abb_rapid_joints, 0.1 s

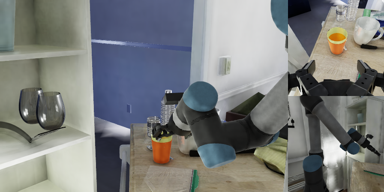R joints -207 -88 139 -190 -100 9, 494 -147 151, 58 -49 -65, -65 -76 0, 85. Camera 22 606 501, 60 -77 -24, -79 -61 0
MoveAbsJ [-206.6,-88.2,139.4,-189.8,-100.3,9.4], vmax, fine, tool0;
g_MoveTo 84.9;

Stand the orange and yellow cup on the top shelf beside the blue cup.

MoveAbsJ [-207.7,-74.1,139.1,-211.9,-100.5,6.6], vmax, fine, tool0;
